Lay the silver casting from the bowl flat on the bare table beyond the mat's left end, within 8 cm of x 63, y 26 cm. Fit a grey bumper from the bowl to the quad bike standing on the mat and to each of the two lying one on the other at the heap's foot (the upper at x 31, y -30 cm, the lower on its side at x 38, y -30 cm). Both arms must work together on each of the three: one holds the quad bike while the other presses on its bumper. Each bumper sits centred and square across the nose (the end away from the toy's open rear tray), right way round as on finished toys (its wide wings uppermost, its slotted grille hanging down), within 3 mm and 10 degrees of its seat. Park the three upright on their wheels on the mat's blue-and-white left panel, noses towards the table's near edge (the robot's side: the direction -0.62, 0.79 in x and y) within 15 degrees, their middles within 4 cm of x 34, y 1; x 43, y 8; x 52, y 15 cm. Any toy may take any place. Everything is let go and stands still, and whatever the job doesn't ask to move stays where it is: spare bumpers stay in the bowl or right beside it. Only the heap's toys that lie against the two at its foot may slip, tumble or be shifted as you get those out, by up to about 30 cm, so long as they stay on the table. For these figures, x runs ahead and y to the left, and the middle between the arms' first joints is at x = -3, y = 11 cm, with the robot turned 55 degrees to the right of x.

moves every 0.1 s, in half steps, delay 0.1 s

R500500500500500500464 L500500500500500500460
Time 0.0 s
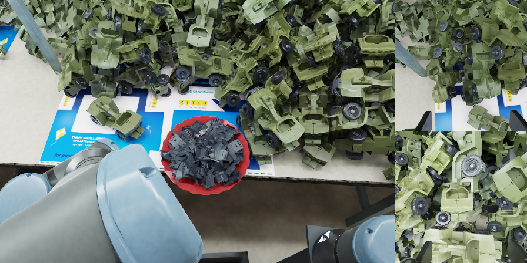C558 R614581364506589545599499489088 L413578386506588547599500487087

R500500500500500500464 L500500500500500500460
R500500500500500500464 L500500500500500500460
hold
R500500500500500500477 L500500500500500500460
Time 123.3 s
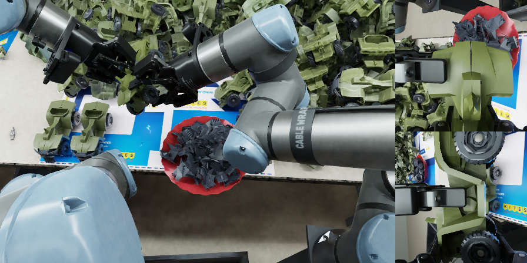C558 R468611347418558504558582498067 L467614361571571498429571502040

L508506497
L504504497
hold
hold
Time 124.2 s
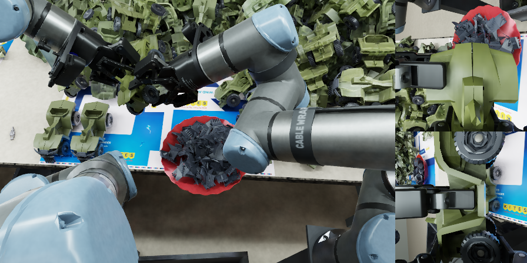C558 R468611347418558504558582498067 L468615360571571498429571503040

L500498500500500500460
hold
L500500502500500500475
L500500502500500500481
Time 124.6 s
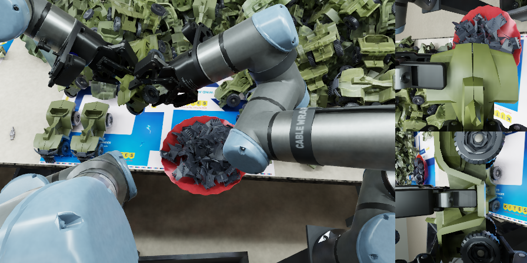C558 R468611347418558504558582498067 L468615360571571497429571503019

L500500500500500500481
L500500502500500500481
R500502500500500500514
R500502500500500500513
R500502500500500500513
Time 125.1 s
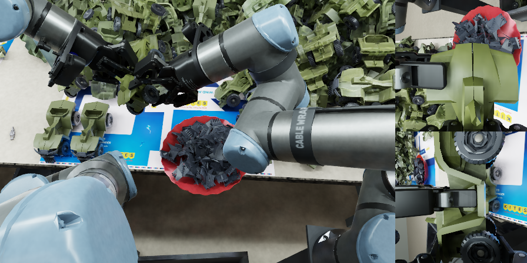C558 R468611347418558504558582498067 L468615360571571497429571503019

R500502500500500500513
R500500500500500500512
hold
hold
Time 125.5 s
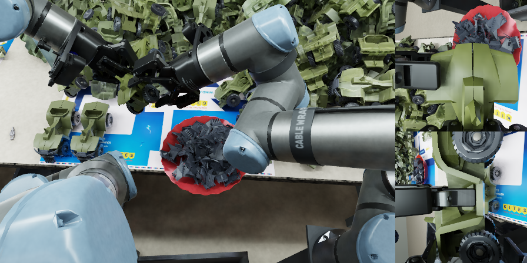C558 R468612347418558504558582498080 L468615360571571498429571503019

hold
R531474501
R591434497
R621414493
R608426494
R578448493
R546470494
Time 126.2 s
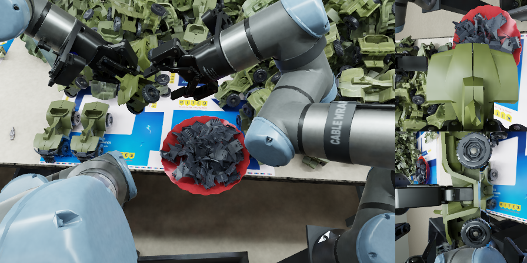C558 R478603346418558504558582498080 L468615360571571498429571503019

R524486496
R512494498
R506498499
hold
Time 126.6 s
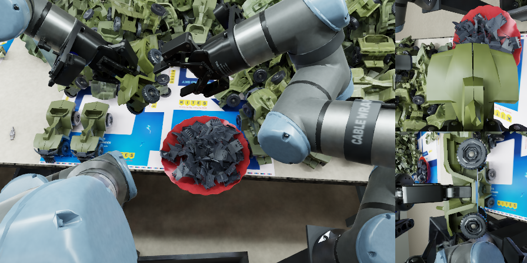C558 R483601346418558504558582498080 L468615360571571497430571503019

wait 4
L498500498
L496504499494496503490
L491508497489492506490
L485512496479486510490
L479516497472480515490
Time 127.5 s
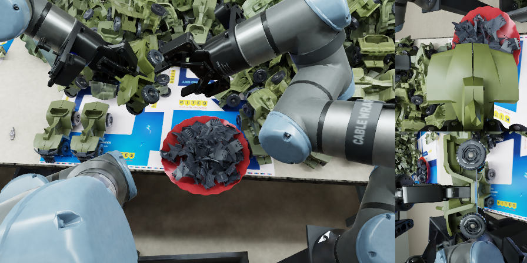C558 R483601346418558504558582498080 L468615360570571497429570500019

L473520497465474518490
L467522498459468523490
L461526499454462528490
L458528501451456533490
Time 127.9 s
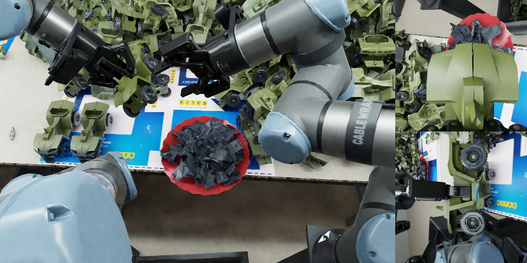C558 R483601346418558504558582498080 L465618359565575494425564484019

L454530502449452535490
L450530505450448539490
L446528507452446541490
L445526509455444542490
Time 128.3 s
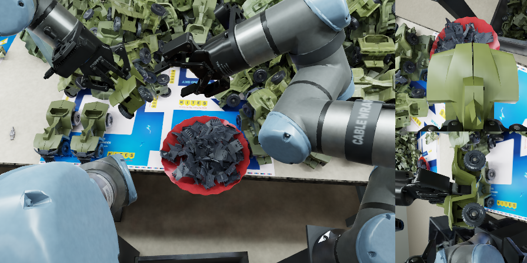C558 R483601346418558504558582498080 L459621359556582489423547457019

L445524511458442542490
L445522513462442541490
L447520513468444540490
L450518515472446537490
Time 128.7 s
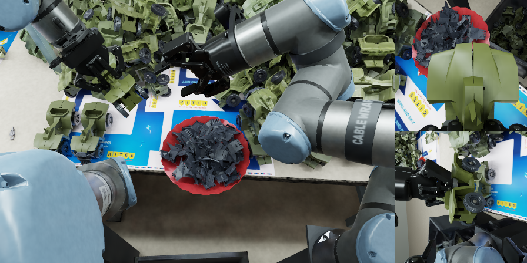C558 R483601346418558504558582498080 L453624360544589485430523433019

L456514514477452534490
L462512515481458530490
L470508513486466523490
L477506510489474516490
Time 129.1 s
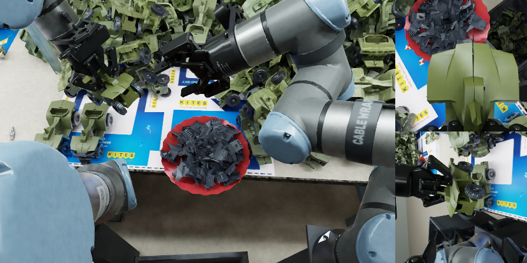C558 R483601346418558504558582498080 L447627362534593483443506418019

L485502509494484511490
L491500506497490507490
L496500503499496504490
hold
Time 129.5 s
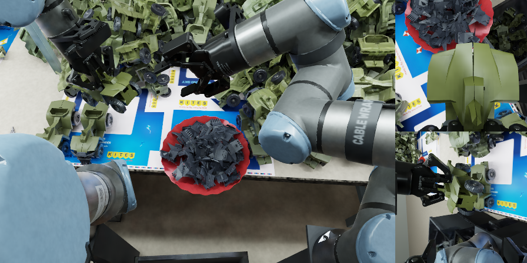C558 R483601346418558504558582498080 L445627363530594483450500413019

hold
hold
hold
hold
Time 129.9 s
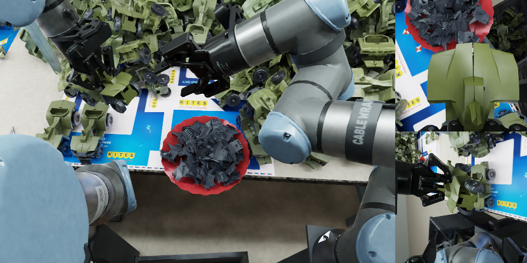C558 R483601346418558504558582498080 L445627363530594483450500413019

hold
R500500500464524502465
R500500500430548504465
R500500500397570505465
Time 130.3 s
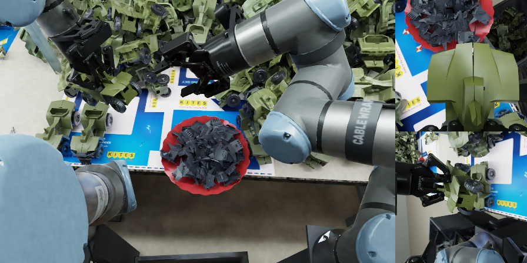C558 R483601346418558504557582493080 L445627363530594483450500413019

R500500500377586505490
R500500500365594507477
R500502500361598506491
R500500500359600506500
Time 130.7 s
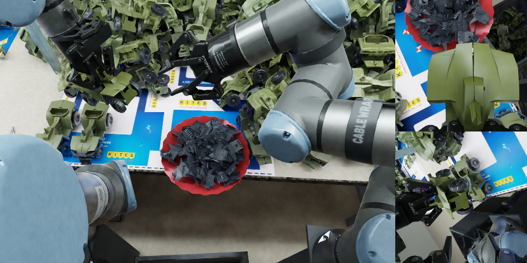C558 R483601346418558504544567440045 L445627363530594483450500413019

R500500500357600506500
R500500500389578505500
R500500498424554505500
R500500500454532502500
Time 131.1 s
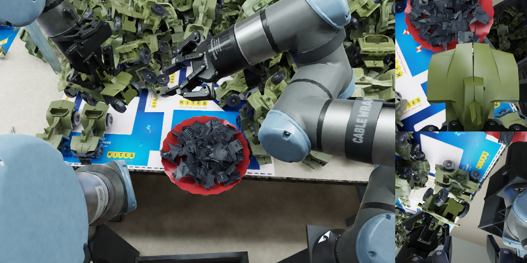C558 R483601346418558504512523403045 L445627363530594483450500413019

R500500500476516502500
R500500500488508500500
R500500500494504501500
hold
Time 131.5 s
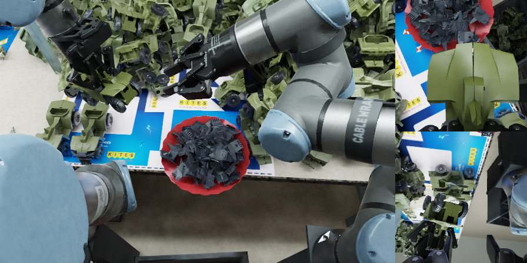C558 R483601346418558504502509400045 L445627363530594483450500413019

hold
hold
hold
hold
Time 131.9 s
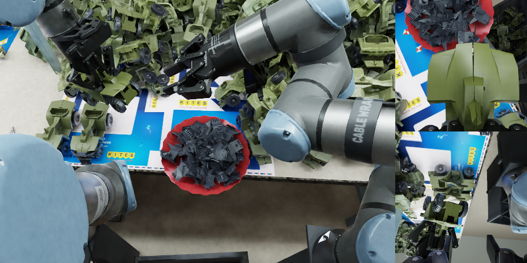C558 R483600346418557504501508400045 L445627363530594483450500413019

R501512504497502496500
R506538521485512486500
R516576544469528471500
R532618568450548456500
R553654584435568440500
R579682592425586428500
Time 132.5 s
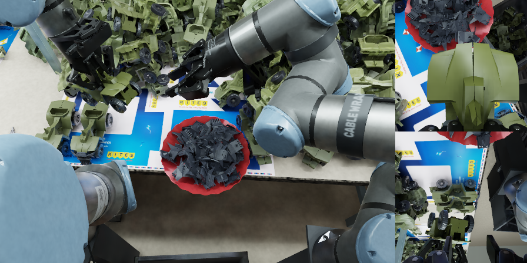C558 R484609350425566505491497400045 L445627363530594483450500413019

R605698592421598418500
R628698582422604414500
R641684567430604413500
R645660550441596419500
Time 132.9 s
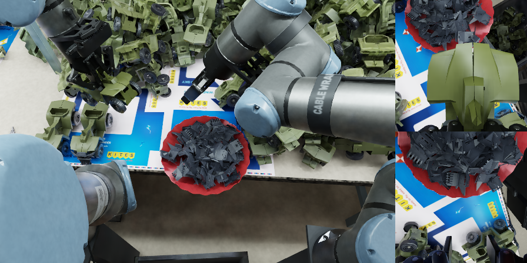C558 R495632361452587503451476416045 L445627363530594483450500413019

R632626536453582429500
R605590522466562445500
R571556514479540463500
R542530507488524478500
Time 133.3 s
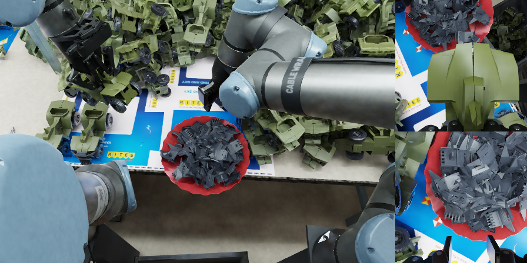C558 R511648366480598495419481445045 L445627363530594483450500413019

R523514504494512489500
R511506502497506494500
R504502501
hold
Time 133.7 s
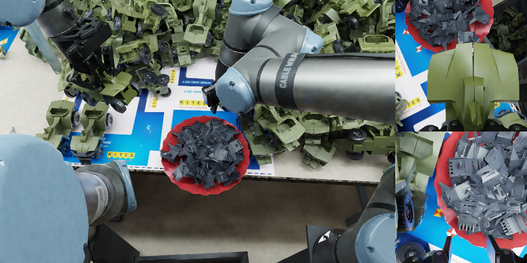C558 R515651367486599492414484452045 L445627363530594483450500413019

hold
hold
hold
hold
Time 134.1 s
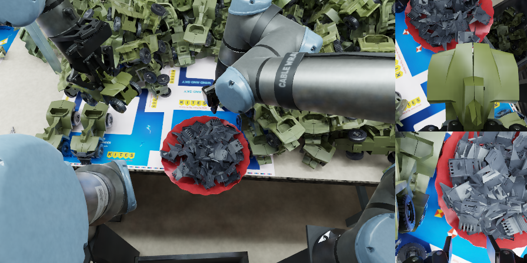C558 R515651367487599492413485452045 L445627363530594483450500413019

R494530499
R483590493
R480618489
R484608489
R490578490
R497544492
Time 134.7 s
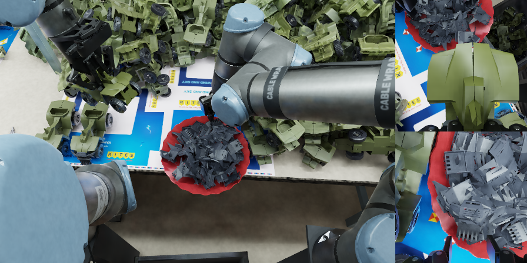C558 R513662366487599492413485452045 L445627363530594483450500413019

R499524494
R499512496
R500506498
hold
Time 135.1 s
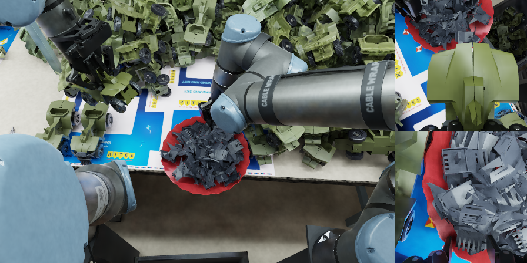C558 R512666366487599492413485452045 L445627363530594483450500413019

hold
hold
hold
hold
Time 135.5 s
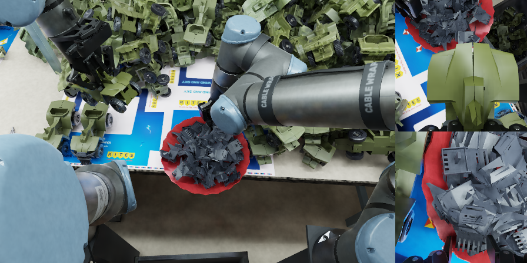C558 R512667366487599492413485452045 L445627363530594483450500413019

hold
R500496500
R498496500
R498496502
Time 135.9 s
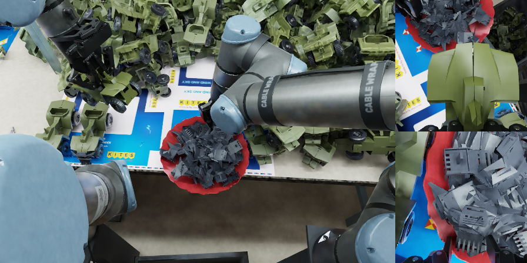C558 R513667365487599492413485452045 L445627363530594483450500413019

hold
hold
hold
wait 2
R500500500502500500460
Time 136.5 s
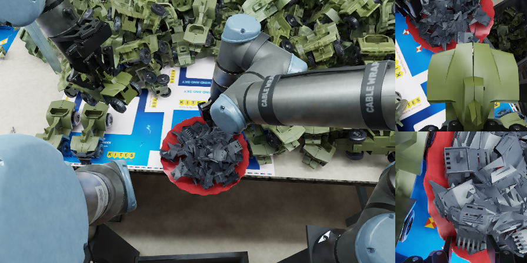C558 R512666366487599492414485452045 L445627363530594483450500413019

R500500500502500500460
R502500500502500500460
R502502498
R504504497500502500464
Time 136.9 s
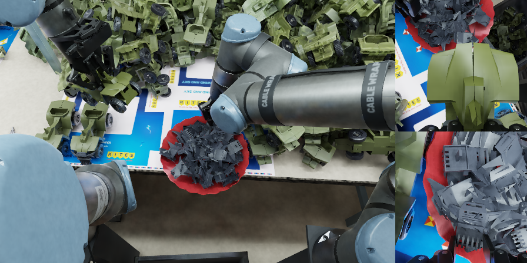C558 R512666366486599493414485452036 L445627363530594483450500413019

R504504497500502500464
R502504498498500500464
R502504498
R502504498
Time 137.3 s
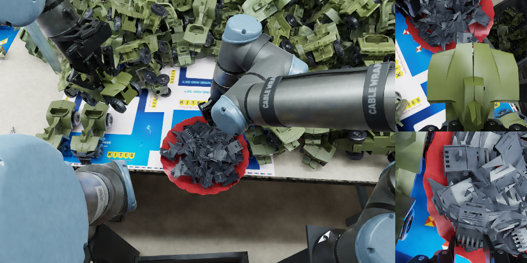C558 R512666366486599494413485452036 L445627363530594483450500413019

R502504498
R502504498
R502504498
hold
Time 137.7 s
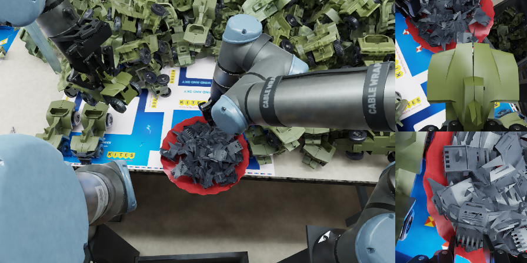C558 R512666366486599493414484452036 L445627363530594483450500413019

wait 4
R502478500
R507430503
R509404503
R505410505
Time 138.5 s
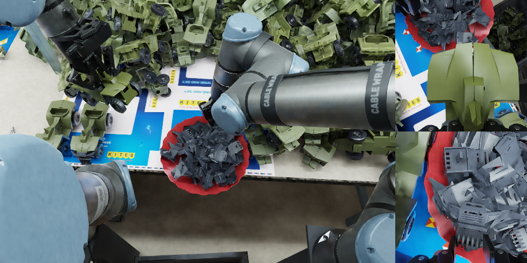C558 R513664366487599493413485452036 L445627363530594483450500413019

R505434503
R502460502
R500478500
R498490500
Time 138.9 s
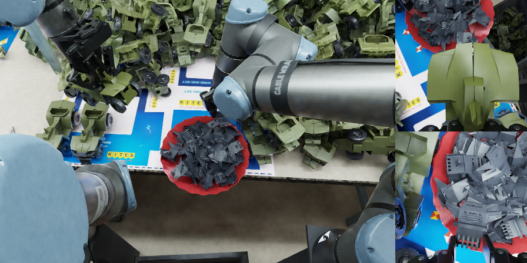C558 R513655366487599493414485452036 L445627363530594483450500413019

hold
R498504500
R498506500
R500508500
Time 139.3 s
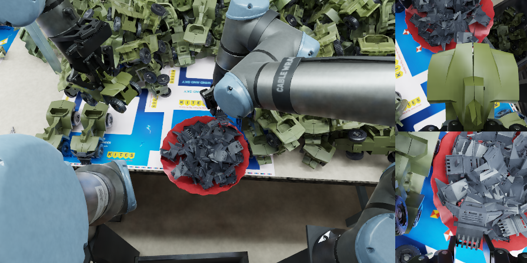C558 R513653366486599493414484452036 L445627363530594483450500413019

R500508500
R500508500
R502506500
hold
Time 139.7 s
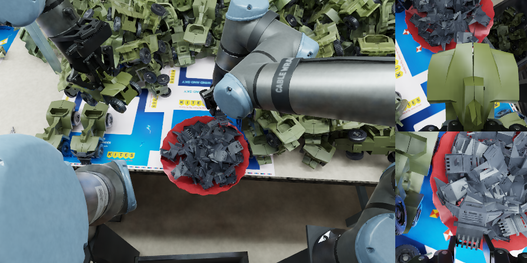C558 R513654366486599493414484452036 L445627363530594483450500413019

hold
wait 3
R496496501502498500490
R486492500509488505490
R468482501518476511490
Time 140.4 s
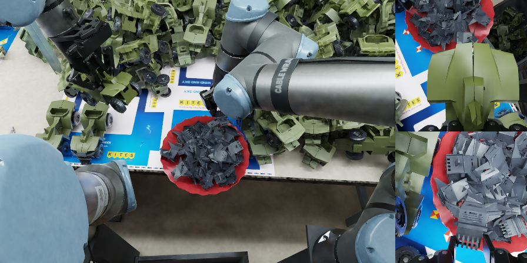C558 R513654366486599493414485452036 L445627363530594483450500413019

R445470501532458519490
R425456499545442525490
R406440494556426531490
R390422486569414535490
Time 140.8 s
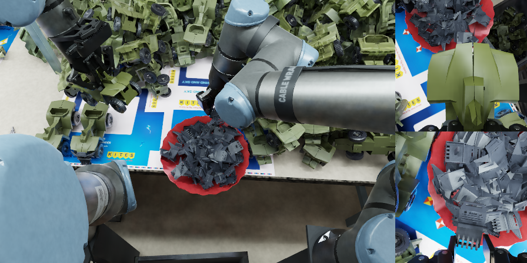C558 R508651366481598501423485438036 L445627363530594483450500413019

R381402478577406537490
R378384466588402540490
R382366453594400541490
R390350440601404542490
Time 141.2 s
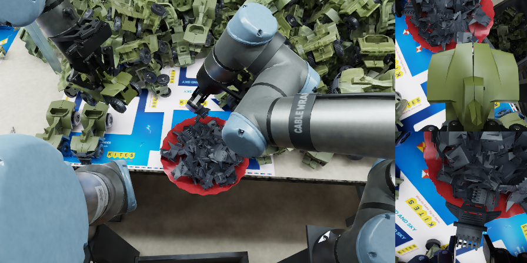C558 R494641364462590520453500411036 L445627363530594483450500413019

R405340429602408541490
R423334420602416541490
R443336414600426540490
R461342415594436537490
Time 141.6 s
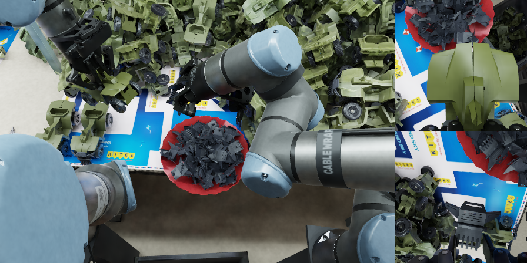C558 R482623357437570534488534407036 L445627363530594483450500413019

R478354419585448534490
R492372428574458530490
R500396439559468526490
R504424455544478521490
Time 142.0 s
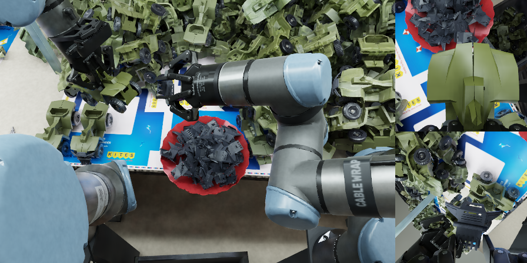C558 R478605347420546538501564424035 L445627363530594483450500413019

R505450471529486513490
R503470483515494507490
R503484491509496505490
R501492496
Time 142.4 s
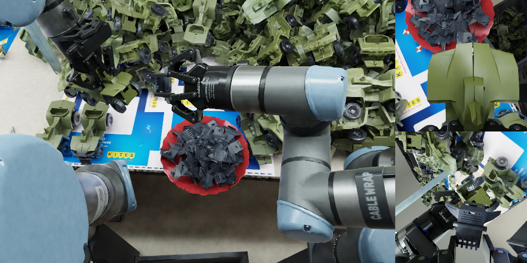C558 R479598343415536538502575434035 L445627363530594483450500413019

R500494498
R500496498
hold
hold
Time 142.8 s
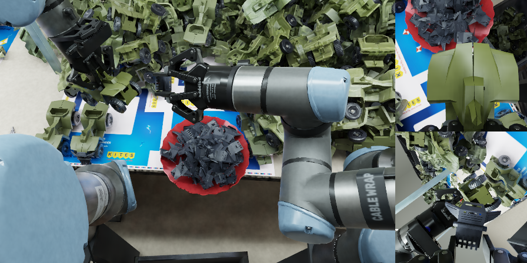C558 R479597343414534538502576435035 L445627363530594483450500413019

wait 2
R500502500536486484490
R500502500573472467490
R500502500609458451490
R500500500632448441490
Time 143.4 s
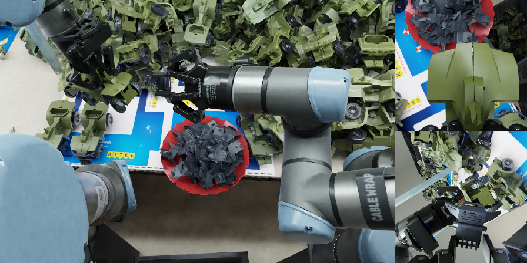C558 R479597343414534538509583445035 L445627363530594483450500413019

R500500500643444437490
R500500502649442434490
R500500502653440433490
R500500502655438431490
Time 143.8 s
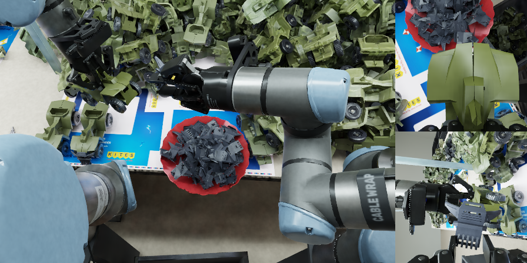C558 R479597343414534538538592502035 L445627363530594483450500413019

R500500502656438430490
R500502502658438430490
R500502502624452444490
R500500500591464460490
